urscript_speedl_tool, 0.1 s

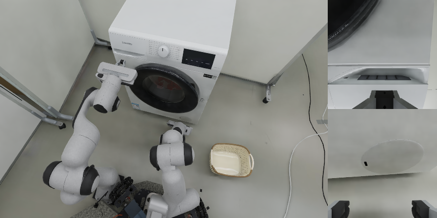R 140 1329 526, 19 83 52, 94 0 -35, 72. L -220 701 636, 29 -9 95, -96 0 29, 0. Camera 1444, 0 89 45, 100 0 0

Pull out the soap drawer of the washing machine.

speedl(in_tool([0.000, 0.000, 0.000, 0.00, 0.00, 0.00]), a=5) # right
rq_move(12) # right
speedl(in_tool([0.021, -0.003, 0.100, -0.05, -0.18, 0.00]), a=5) # left
rq_move(255) # left
